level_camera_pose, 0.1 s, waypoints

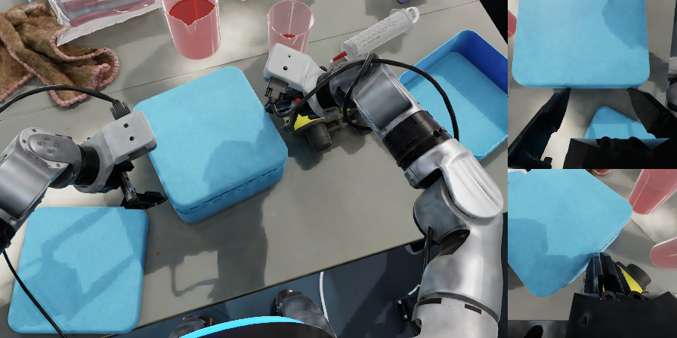R 26 581 333, -67 72 20, 30 1 95, 0. L -149 576 222, 52 83 23, 45 -4 -89, 81. Camera 667, 0 93 37, 100 0 0
R506645333433572520530501595000 L463644306552583523545496411081

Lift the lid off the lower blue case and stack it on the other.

R499643327428568514522503598000 L465641304557579524540499409082
